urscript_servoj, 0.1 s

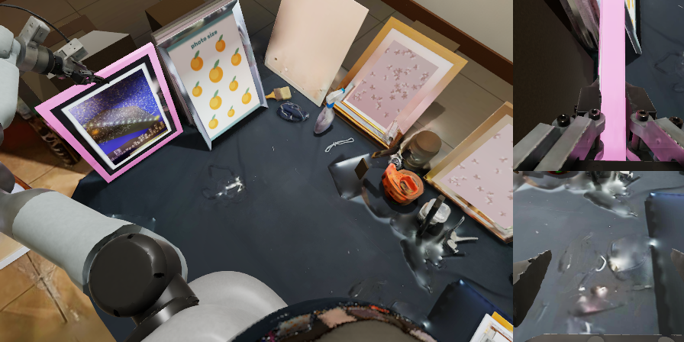R joints -110 72 27 122 10 -14 4, 303 -212 265, 81 11 -58, 15 -99 2, 92. L joints 139 -23 -107 -45 -40 16 72, 169 865 469, 56 0 -83, 1 -100 0, 14. Camera 79 64 1224, 28 32 -90, 75 -66 0
servoj([-1.9191, 1.2558, 0.4667, 2.1351, 0.1826, -0.2423, 0.0758]) # right
rq_move(0) # right
servoj([2.4206, -0.3977, -1.8612, -0.7774, -0.6986, 0.2720, 1.2526]) # left
rq_move(215) # left

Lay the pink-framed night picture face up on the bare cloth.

servoj([2.4387, -0.4301, -1.9151, -0.8421, -0.6924, 0.3037, 1.2499]) # left
rq_move(255) # left
